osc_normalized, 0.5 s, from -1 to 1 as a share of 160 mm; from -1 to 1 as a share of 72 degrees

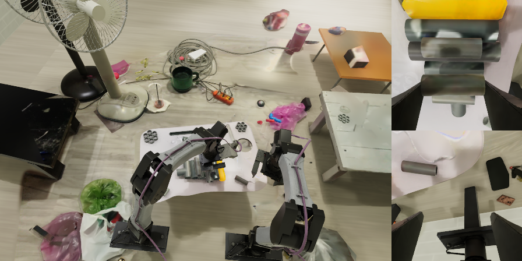R 246 -256 128, 15 -1 -99, -30 -95 -3, 86. L 313 -10 87, 10 -25 -96, -97 -22 -4, 73. Camera -110 21 985, 55 3 -84, 9 -100 2

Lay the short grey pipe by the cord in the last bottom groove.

[0.000, 0.000, 0.000, 0.000, 0.000, 0.000, -0.99, -0.002, 0.000, -0.065, 0.008, 0.013, 0.000, 0.25]
